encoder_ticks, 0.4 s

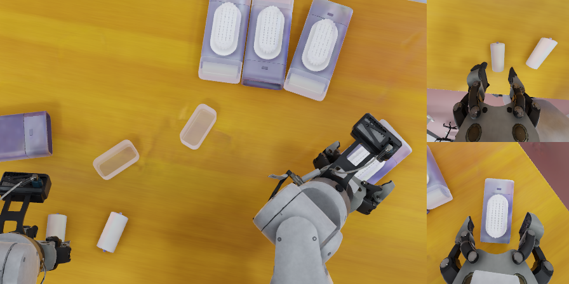R joints -83 -102 74 -97 -115 48 58, 451 -190 54, 59 -42 -69, -55 -84 4, 104. L joints 110 -42 -76 -134 53 49 -73, 215 275 47, 20 3 -98, 18 -98 0, 44. Camera 215 5 996, 23 5 -97, 22 -98 0
1108,890,2887,949,741,2589,2709,104,3298,1574,1182,518,2648,2601,1221,44

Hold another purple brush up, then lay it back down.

1271,873,2898,1021,742,2462,2831,104,3233,1542,1072,467,2520,2497,1202,60
